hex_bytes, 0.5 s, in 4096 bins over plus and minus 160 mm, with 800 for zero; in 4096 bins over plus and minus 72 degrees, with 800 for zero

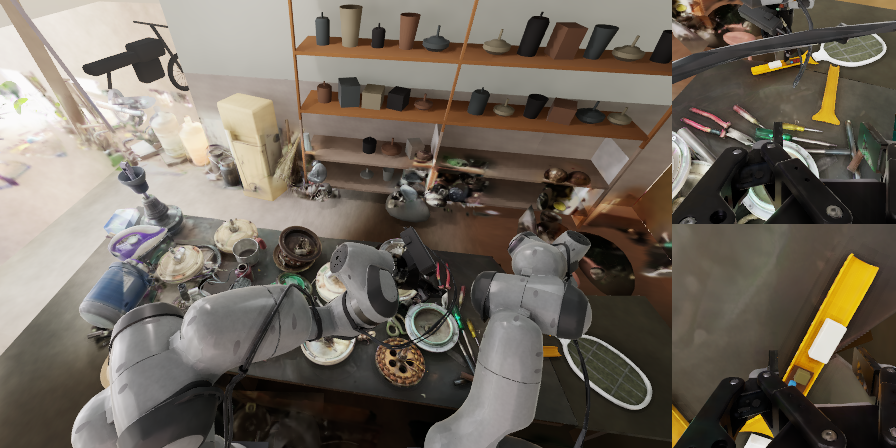R 727 1038 637, -4 100 2, 48 0 88, 62. L 274 714 481, 80 57 20, 24 0 -97, 61. Camera 1111, 0 71 71, 100 0 0

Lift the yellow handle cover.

7A272E7DA8138035C34B68008008008008008004DA
